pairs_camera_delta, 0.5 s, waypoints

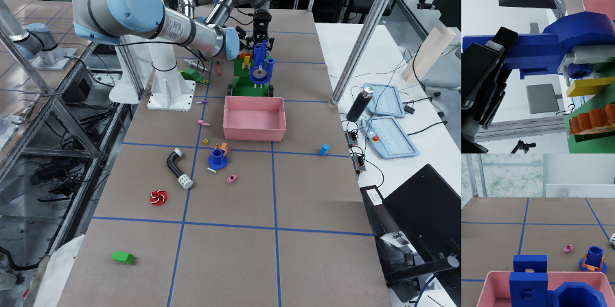R 143 -486 1189, -6 100 -8, -100 -5 3, 57. L 102 -598 1300, 88 45 -13, -11 46 88, 44. Camera 1012, 0 -57 -82

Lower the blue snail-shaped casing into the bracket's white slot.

R: position x=+0 y=+4 z=+6 rotation rx=+0.1 ry=+0.0 rz=+0.0 grip=-41 | L: position x=+0 y=+0 z=+0 grip=+1
